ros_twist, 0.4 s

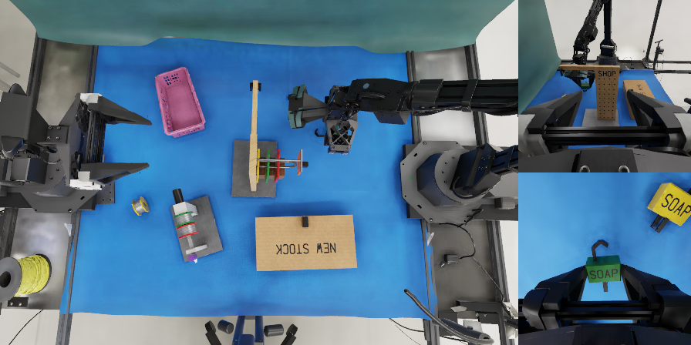R 116 -196 41, 0 -2 -100, 100 -5 0, 44. L 4 179 291, 2 -100 -6, -100 -2 1, 65. Camera -132 -15 771, 19 0 -98, 2 -100 1

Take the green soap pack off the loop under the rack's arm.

right_twist: {linear: {x: 0.000, y: 0.001, z: -0.006}, angular: {x: 0.00, y: 0.00, z: 0.00}}
right_gripper: {position: 0.033}
left_twist: {linear: {x: 0.000, y: 0.000, z: 0.000}, angular: {x: 0.00, y: 0.00, z: 0.00}}
left_gripper: {position: 0.065}
